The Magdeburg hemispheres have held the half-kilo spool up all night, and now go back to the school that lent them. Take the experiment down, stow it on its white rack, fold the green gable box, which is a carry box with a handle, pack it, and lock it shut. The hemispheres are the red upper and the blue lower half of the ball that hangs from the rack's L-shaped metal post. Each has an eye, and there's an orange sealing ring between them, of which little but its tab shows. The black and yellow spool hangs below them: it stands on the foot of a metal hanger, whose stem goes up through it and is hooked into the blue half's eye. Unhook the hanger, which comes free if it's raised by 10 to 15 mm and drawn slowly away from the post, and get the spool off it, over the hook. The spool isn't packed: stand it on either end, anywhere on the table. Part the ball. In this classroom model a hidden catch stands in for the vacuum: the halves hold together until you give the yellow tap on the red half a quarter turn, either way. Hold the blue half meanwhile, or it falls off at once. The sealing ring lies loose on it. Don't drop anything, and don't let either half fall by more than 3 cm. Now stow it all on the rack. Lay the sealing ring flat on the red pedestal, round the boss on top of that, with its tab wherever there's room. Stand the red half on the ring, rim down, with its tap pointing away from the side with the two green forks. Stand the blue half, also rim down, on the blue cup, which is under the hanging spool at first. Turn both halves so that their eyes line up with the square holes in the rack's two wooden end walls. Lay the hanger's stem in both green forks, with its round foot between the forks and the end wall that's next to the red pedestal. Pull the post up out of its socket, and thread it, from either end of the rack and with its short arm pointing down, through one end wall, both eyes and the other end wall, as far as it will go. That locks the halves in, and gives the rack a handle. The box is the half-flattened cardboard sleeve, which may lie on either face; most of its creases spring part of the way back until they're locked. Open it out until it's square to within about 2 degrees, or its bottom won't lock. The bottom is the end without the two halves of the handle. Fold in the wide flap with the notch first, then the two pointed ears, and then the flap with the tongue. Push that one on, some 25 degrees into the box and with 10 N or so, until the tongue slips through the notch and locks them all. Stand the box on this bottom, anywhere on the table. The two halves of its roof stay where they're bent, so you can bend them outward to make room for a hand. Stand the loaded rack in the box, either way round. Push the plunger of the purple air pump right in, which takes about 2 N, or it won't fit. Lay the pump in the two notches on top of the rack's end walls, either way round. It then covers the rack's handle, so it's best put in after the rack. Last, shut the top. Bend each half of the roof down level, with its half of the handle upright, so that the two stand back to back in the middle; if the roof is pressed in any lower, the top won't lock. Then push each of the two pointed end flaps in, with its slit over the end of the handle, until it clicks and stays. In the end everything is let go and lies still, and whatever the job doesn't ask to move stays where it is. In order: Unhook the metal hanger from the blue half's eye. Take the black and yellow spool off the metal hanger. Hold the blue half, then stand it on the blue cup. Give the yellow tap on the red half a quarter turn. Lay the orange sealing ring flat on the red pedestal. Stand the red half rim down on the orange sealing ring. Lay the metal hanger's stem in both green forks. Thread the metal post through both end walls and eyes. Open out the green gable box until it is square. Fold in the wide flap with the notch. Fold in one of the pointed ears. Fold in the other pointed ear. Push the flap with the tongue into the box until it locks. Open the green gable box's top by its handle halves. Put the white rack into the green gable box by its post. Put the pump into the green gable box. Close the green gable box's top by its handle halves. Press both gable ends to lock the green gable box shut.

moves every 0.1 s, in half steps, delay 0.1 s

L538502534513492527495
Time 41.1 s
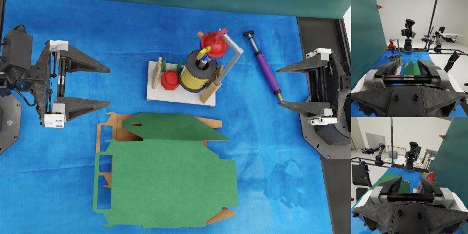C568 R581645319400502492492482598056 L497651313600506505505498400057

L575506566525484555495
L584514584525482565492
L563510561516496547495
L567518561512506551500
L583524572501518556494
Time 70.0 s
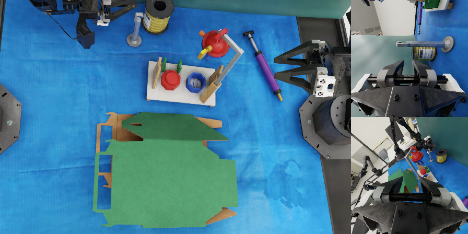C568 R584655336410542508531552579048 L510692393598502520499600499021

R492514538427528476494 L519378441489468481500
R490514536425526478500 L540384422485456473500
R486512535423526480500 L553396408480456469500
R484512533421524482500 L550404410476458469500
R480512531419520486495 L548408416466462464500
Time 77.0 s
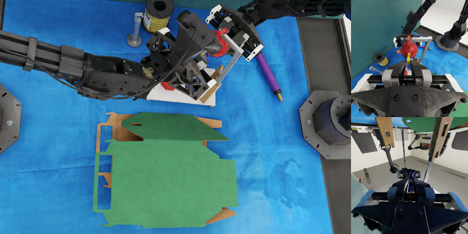C568 R555673350431488428572500431007 L546663341562552558568501427007

L496504502475504479494
L496506502467504472494
L496506502467504470494
R500504500 L498504500467504470494
R500506500 L500502502467506470494
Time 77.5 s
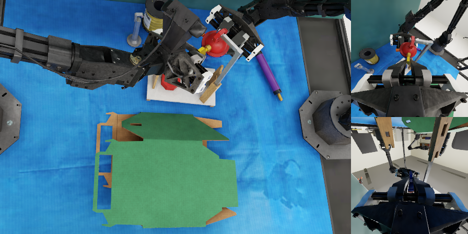C568 R555673350431488428572500431006 L546663340575549544563469428007

R500506500 L498502502475504477494
R502508500 L498504504481504483494
R502508500 L498504504485504485494
R500508500 L498502502487504485494
R500506500 L498504504489504487494
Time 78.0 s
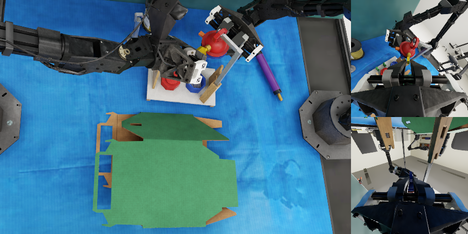C568 R556676349432490428573499432006 L546663340584543534554445436006

R500494502 L498506502489504489494
R498492502 L498506504491504490494
R498492502 L498510504491504490494
R500494500 L500510504493506490494
R500496500 L500510504493506490495
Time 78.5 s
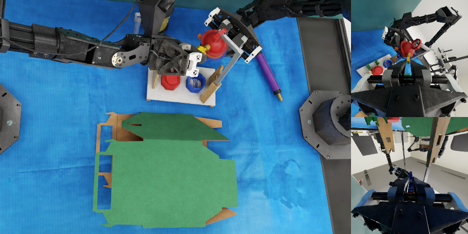C568 R555676349432490428573499431006 L546663340589537527546430445006

L498512504493506490495
R500498500 L498512504493504490495
R500502500 L500514506485504483495
L502512504477506477494
R500502500 L502514504473506473494
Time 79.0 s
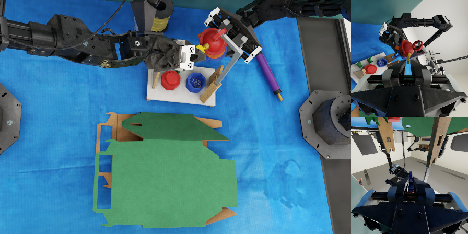C568 R555676349432489428573500431006 L546662340594527521534417456006

L502512502473506471494
L502512502471506471494
L502512502469506470495
L500510504467504470495
L500512506467504470495
